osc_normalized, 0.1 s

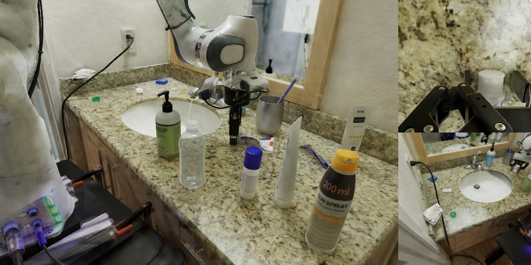R 515 -158 11, 0 0 -100, 84 54 0, 54. Camera -100 -578 400, 66 60 -45, 68 -73 1

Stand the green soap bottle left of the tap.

[0.000, 0.000, 0.000, 0.000, 0.000, 0.000, -0.22]
